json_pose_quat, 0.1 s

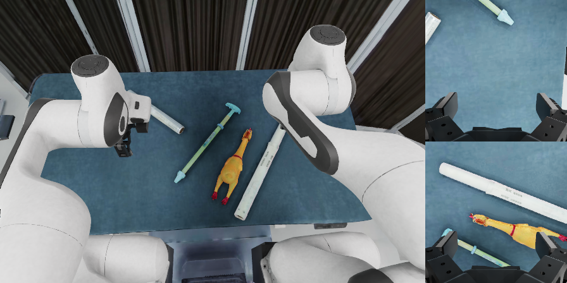R 408 -206 323, 3 0 -100, -99 13 -3, 85. L 329 256 303, 0 1 -100, -100 -1 0, 85. Camera -30 31 1057, 42 -2 -91, -1 -100 2
{"right": {"position": [0.408, -0.206, 0.323], "rotation": [0.014, -0.659, 0.752, -0.010], "gripper": 0.085}, "left": {"position": [0.329, 0.256, 0.303], "rotation": [0.002, -0.711, 0.703, 0.005], "gripper": 0.085}}

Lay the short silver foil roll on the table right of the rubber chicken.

{"right": {"position": [0.508, -0.126, 0.307], "rotation": [0.013, -0.612, 0.791, -0.006]}}
